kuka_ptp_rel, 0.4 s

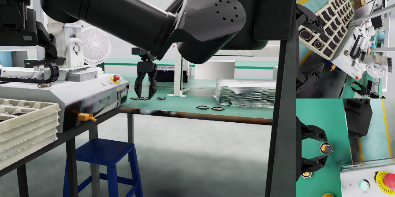R joints -99 -17 136 -84 -54 20 33, 448 -69 32, -5 20 -98, 97 26 0, 45. L joints 20 23 66 -111 -4 29 -94, 280 549 227, 71 -40 -58, -50 -86 -2, 92. Camera -342 827 277, 64 -74 -21, -76 -65 0

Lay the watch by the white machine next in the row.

R: PTP_REL {A1 -0.64, A2 -0.78, A3 -1.13, A4 -1.08, A5 0.61, A6 1.19, A7 0.75}
R: GRIP(31.1)
